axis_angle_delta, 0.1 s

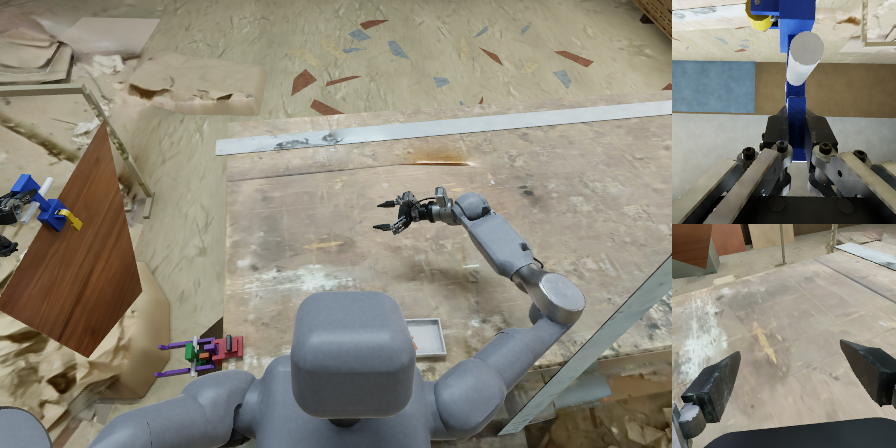R 608 -126 157, 20 88 -43, 98 -21 1, 87. L 382 659 534, 91 -1 -42, 2 100 1, 12. Camera -113 31 1141, 57 -2 -82, 0 -100 2

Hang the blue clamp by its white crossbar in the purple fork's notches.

right position: 0.0 0.0 0.0; gripper: 8.6
left position: -1.8 -0.4 -3.3; rotation: -0.21 0.13 0.97 1.6; gripper: 0.0
